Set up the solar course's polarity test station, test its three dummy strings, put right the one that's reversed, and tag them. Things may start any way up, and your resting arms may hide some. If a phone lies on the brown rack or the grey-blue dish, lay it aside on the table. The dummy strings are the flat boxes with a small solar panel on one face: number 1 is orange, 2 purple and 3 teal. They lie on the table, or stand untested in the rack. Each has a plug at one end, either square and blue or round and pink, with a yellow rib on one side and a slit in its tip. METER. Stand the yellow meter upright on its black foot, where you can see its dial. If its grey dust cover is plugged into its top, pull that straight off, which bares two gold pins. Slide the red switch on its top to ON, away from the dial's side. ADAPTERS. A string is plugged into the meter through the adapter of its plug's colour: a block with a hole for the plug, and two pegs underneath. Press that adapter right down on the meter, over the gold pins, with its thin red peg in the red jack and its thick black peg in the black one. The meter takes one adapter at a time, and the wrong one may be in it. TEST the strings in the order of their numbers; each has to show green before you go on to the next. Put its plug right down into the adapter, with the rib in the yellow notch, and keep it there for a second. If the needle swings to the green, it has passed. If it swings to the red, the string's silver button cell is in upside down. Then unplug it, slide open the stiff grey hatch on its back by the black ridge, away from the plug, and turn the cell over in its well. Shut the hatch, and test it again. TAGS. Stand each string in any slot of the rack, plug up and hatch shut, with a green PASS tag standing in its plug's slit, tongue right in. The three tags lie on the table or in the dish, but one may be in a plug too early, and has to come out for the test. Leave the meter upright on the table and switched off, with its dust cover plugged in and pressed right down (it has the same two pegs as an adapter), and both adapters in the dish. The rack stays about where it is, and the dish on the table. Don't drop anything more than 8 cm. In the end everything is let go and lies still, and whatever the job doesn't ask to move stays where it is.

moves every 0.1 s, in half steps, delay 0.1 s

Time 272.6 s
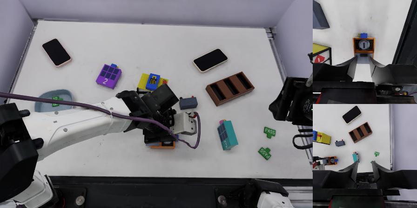C563 R581615308506571570600499492049 L507667304538592504499505400042

L501524498496500505500
L500524496496500505500
L500522496496500505460
L501512498497500503460
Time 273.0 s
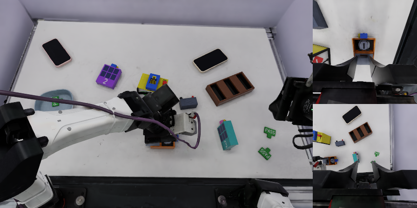C563 R581615308506571570600499492049 L506669304537593503499504400036

L501504498499502502472
L501504498499500502476
L501504498499500502476
L501504498499500502476
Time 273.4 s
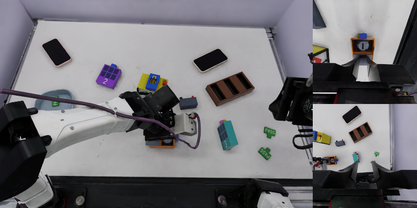C563 R581615308506571570600499492049 L507670304537593503499503400025

L502502501
L504502501500500500490
L500510500
L496518499
L494524493
L491530490
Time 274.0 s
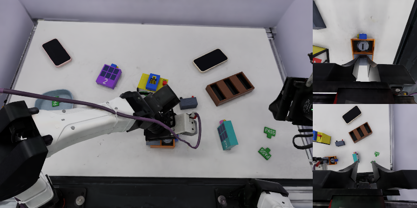C563 R581615308506571570600499492049 L507670304537593503499503400025

L502528490499500504490
L506528489497498507490
L514528490498498510490
L521526491498498510490
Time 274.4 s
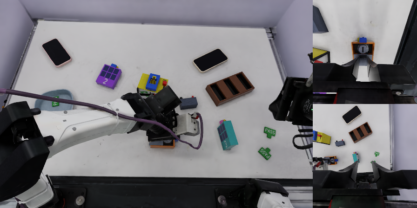C563 R581615308506571570600499492049 L510670304540591503499504400025

L521526491498498512490
L518524492496498511490
L520524493498498512490
L517524494497498514490
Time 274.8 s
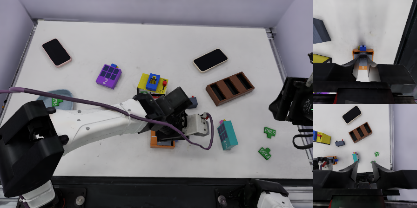C563 R581615308506571570600499492049 L517670303541591504499504400025

L517522494498500512490
L517520496498500510490
L500500500500500500490
L500500500
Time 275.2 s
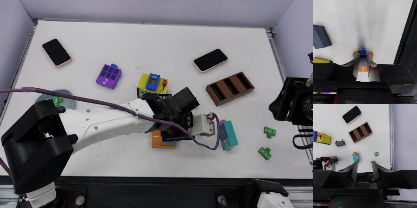C563 R581615308506571570600499492049 L521670303540591503499504400025

L490502498
L490502498
L492502499
L498500499
L500500500
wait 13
L500500500500500500514
hold
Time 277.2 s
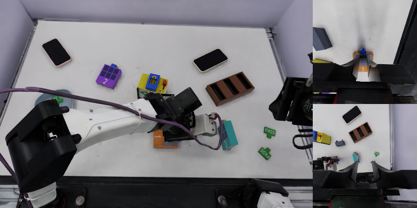C563 R581615308506571570600499492049 L522670303540591503499504400025

L500500500500500500517
L496500499499500502506
L496500499
L494502498
